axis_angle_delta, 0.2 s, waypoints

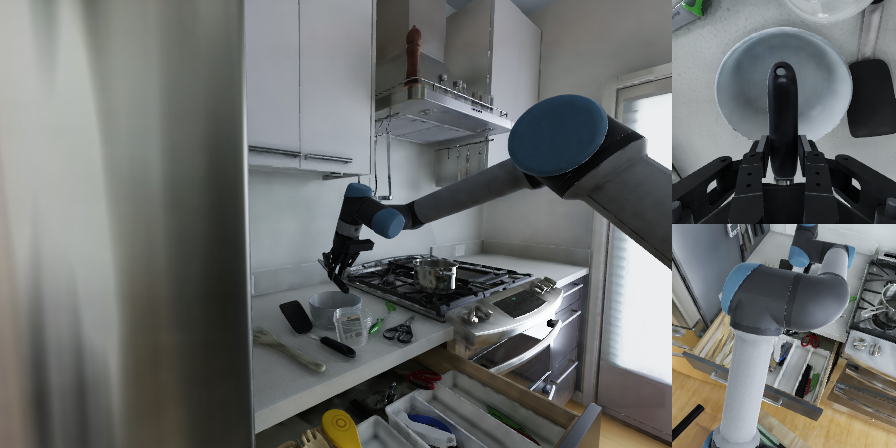R 750 424 156, 38 10 -92, -26 97 0, 26. Camera -65 718 379, 94 -34 -7, -34 -94 0

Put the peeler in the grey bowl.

position: 0.1 0.1 -0.6; rotation: -0.29 0.96 0.04 0.3; gripper: 0.0
